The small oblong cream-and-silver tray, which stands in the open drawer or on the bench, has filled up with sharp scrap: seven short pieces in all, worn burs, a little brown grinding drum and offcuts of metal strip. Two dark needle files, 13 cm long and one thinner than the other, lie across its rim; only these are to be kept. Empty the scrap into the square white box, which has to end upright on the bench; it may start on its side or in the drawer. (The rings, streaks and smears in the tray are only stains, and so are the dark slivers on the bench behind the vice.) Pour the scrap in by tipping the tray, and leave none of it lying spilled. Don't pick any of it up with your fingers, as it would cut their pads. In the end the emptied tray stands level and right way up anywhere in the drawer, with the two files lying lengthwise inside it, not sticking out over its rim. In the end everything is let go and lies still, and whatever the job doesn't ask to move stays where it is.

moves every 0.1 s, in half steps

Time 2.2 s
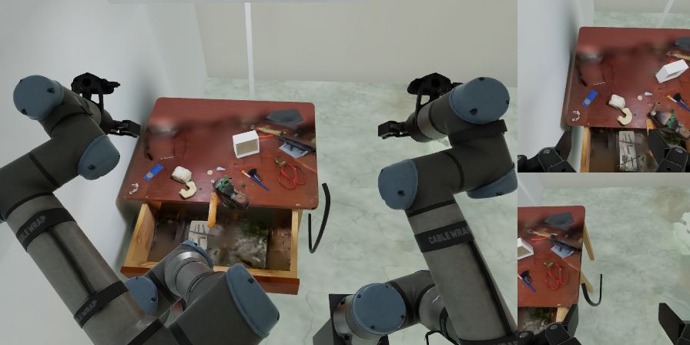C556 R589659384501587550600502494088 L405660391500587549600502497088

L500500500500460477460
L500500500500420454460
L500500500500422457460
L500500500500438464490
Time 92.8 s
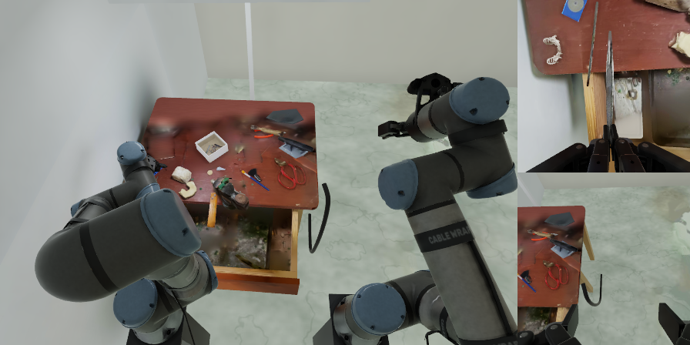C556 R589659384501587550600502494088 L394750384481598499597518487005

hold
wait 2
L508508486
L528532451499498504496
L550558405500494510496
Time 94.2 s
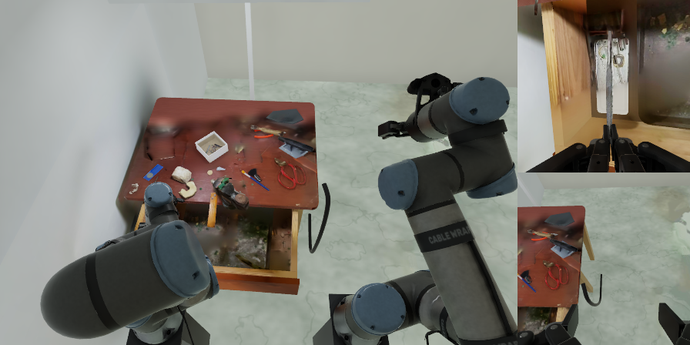C556 R589659384501587550600502494088 L406764358473596498596527492005

hold
hold
hold
hold
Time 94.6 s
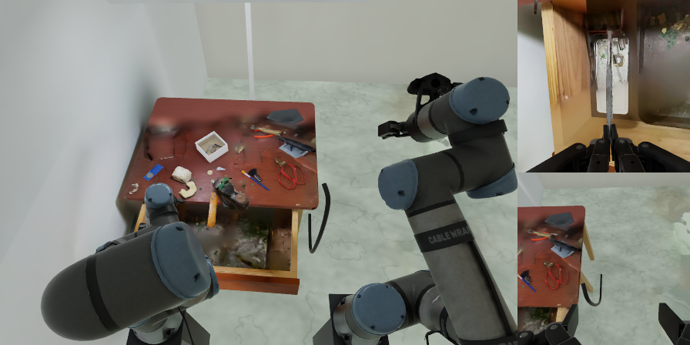C556 R589659384501587550600502494088 L406764358472596499596527492005

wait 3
L499504502
L495510506
L489522514
L481536521
L475550526
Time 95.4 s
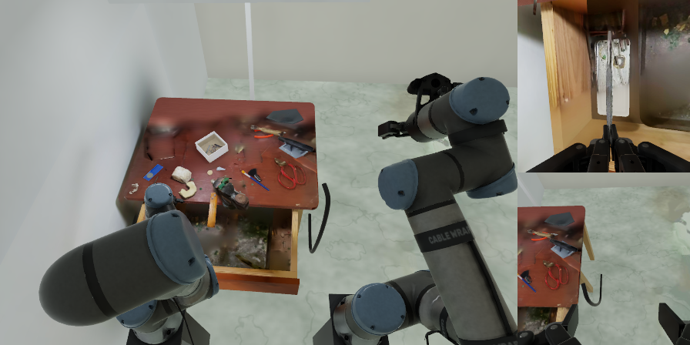C556 R589659384501587550600502494088 L405766359472596499596528492005

L470566530
L467580530
L464592528
L463602522
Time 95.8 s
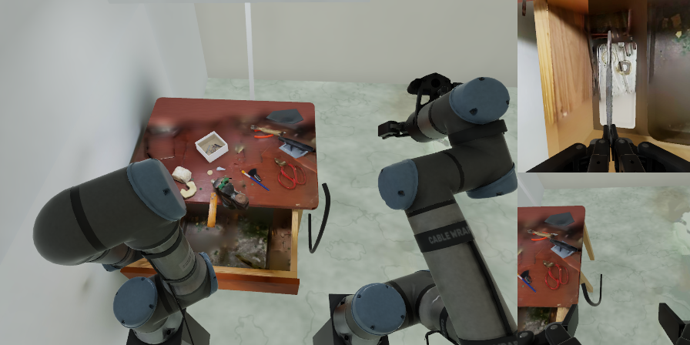C556 R589659384501587550600502494088 L402773363472596499596528492005

L466610514
L469614504
L475614493
L481612485
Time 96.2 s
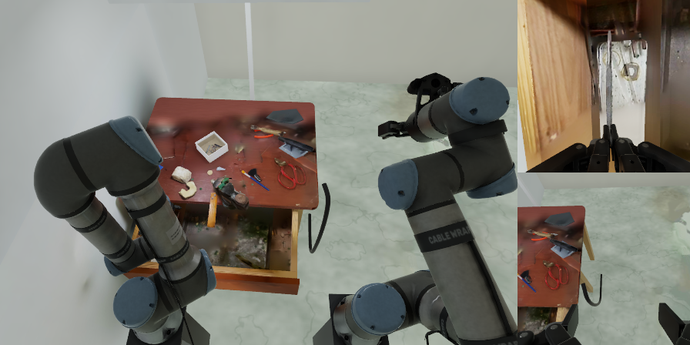C556 R589659384501587550600502494088 L397788364472596499596528492005

L487606477
L492596471
L496584469
L500570470
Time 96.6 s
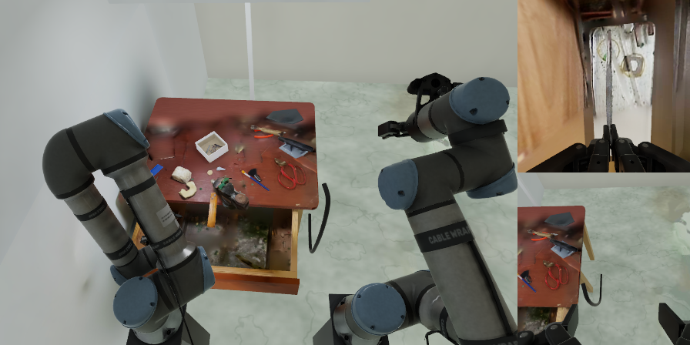C556 R589659384501587550600502494088 L396799362472596499596528492005

L501556473
L503540480
L504526485
L502516491
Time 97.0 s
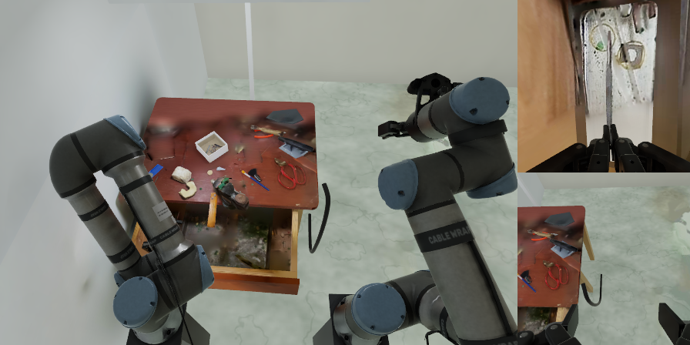C556 R589659384501587550600502494088 L396805359472596499596528492005

L501508496
L500504497
hold
hold
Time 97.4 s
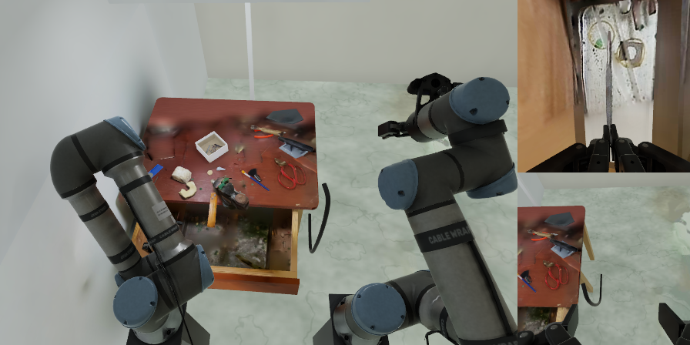C556 R589659384501587550600502494088 L396806358472596499596528492005

hold
hold
L503500500500500500518
L502500501500500500518
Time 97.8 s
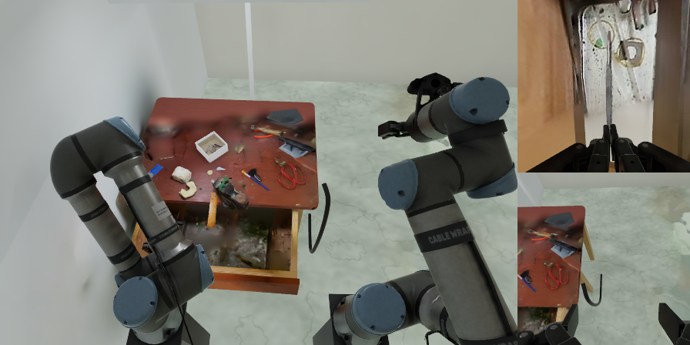C556 R589659384501587550600502494088 L396806358472596499596528492005

L502500501500500500518
L502500501500500500518
L500500500500500500509
hold
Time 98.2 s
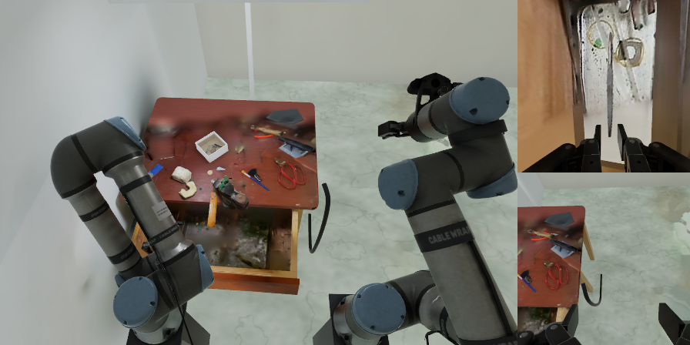C556 R589659384501587550600502494088 L396806358472596499596527492022

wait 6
L500470500
L500440500
L502404524498506493500
L504376548498512486500
